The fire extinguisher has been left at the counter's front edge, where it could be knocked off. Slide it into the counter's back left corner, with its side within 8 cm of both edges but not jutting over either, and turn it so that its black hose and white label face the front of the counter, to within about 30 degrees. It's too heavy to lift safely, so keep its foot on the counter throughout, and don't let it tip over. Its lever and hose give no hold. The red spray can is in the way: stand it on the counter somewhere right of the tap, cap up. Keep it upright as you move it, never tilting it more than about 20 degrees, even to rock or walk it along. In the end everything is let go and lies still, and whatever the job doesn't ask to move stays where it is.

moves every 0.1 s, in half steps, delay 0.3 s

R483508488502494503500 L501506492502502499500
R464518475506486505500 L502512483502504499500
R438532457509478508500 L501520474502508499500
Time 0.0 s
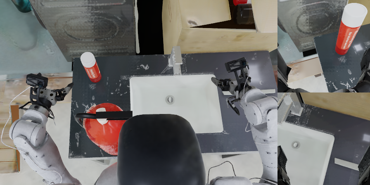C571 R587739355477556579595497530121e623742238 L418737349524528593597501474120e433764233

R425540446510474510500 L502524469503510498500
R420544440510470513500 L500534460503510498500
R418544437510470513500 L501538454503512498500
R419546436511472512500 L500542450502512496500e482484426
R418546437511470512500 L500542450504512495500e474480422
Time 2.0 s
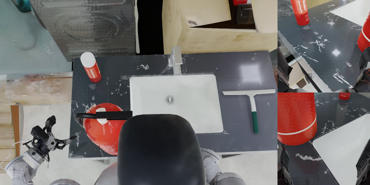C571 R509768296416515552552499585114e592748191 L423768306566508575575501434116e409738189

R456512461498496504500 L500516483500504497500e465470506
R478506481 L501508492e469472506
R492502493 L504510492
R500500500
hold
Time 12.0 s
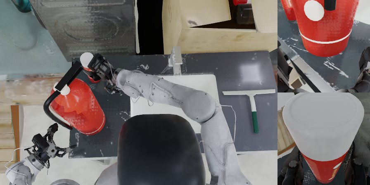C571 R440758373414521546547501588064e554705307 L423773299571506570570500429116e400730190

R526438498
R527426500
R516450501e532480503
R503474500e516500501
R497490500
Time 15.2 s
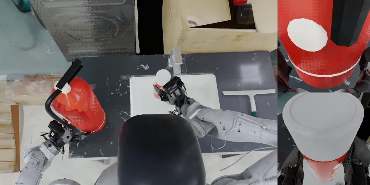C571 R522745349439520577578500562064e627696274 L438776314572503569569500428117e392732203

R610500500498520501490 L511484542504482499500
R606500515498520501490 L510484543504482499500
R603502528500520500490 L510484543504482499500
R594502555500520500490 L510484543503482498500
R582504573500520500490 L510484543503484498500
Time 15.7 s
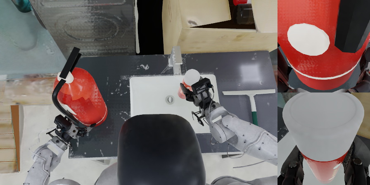C571 R554745351455521587589501546064e637701249 L441775324560504580580500440118e397738202

R571500584502518499490 L510484543504484499500
R566502585500518500490 L507484542504482499500
R568502587502518499490 L507482542503482498495
R569502586502518499490e489502548 L507482542503484498505
R566508581499516498490e486508545 L505482544504484499500
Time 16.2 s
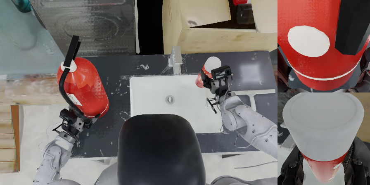C571 R574747367470521593595501531064e637701249 L443775332548504588588500452118e403744203

R562514576498516501490 L505482544504482499500
R547524560498512501490 L504482545504482499500
R535528546500508500490 L502482543504482499500
R519542526 L501480544504482499500
R510548513499504498490 L501482544503482498500
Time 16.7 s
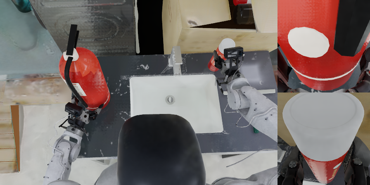C571 R593748389486520597599500514064e633701262 L445775342533504594594500467118e411751207

R502542503 L499482546504484499500
R500532500 L498482544504484499500
R500518500 L498482544504482499500
R499510498 L496482545504482499500
R496504498498498501540 L496484545504482499500
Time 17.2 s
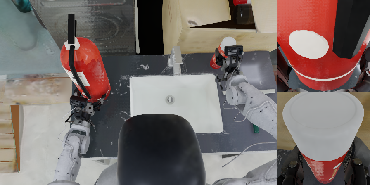C571 R596757393489520597599500511064e630703268 L445774352519504598598501481118e419757213

R497502500498498501540 L495484544504482499500
R499504498498500501535 L494484545503484498500
R500508497497500500516 L494484545503484498500
R499508496 L493484538503486500500
R498506497 L494484529503488500500
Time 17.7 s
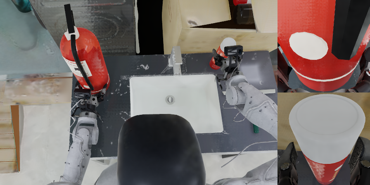C571 R596757394489520597599500512095e630703269 L445774361505503600600501495117e426761220

R499504498 L496484518504494499500e519506516
L497486510
L496486505
L496486505
L496486505
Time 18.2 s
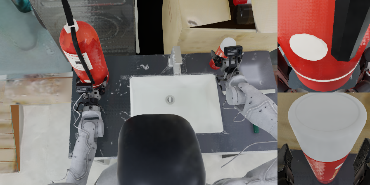C571 R595757393489521597599500512105e630703268 L445774367496503600600501504117e431764225

L496486505
L496486505
L496486505
R503498480500500500505 L495484486502502499509
R506494461500500500505 L496482468
R509488436501500502513 L490482437496508501514
R509482418501500502511 L489484418490514500500
R511474412501500502507 L476472411487520502500
R510462413 L471466412484524502500
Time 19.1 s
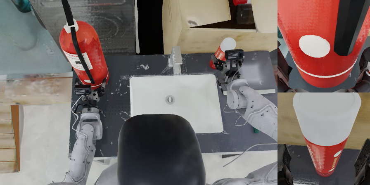C571 R596757386488521597599500512113e633703261 L444771360499504600600500501117e428761219

R509462428 L470466427485518504500
R507466442 L476472441488514504500
R504478472 L486484468494508502500
R502488493 L493494490
R498494501
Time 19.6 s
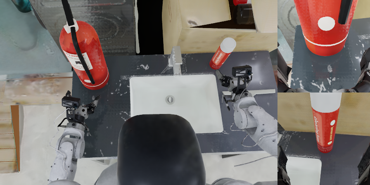C571 R598751367488521597599500512120e638703242 L439765342515515598599500485119e416752203

R498496501
R498496501
R498496501
R498496501
hold
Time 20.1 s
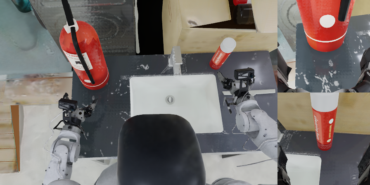C571 R599749364489521597599500512120e638703237 L437763340517517597598500483119e413749200

hold
hold
hold
hold
hold
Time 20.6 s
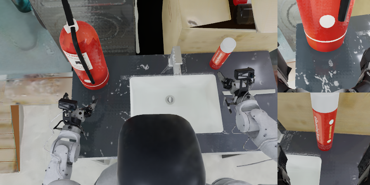C571 R599749365488520597599500512120e638703237 L437763340517517597598500483119e413749200

hold
hold
hold
hold
hold
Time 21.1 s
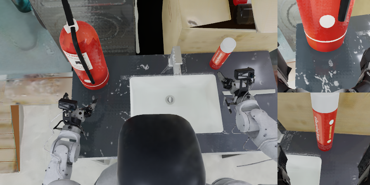C571 R599749365488520597599500512120e638703237 L437763340517517597598500483119e413749200

done
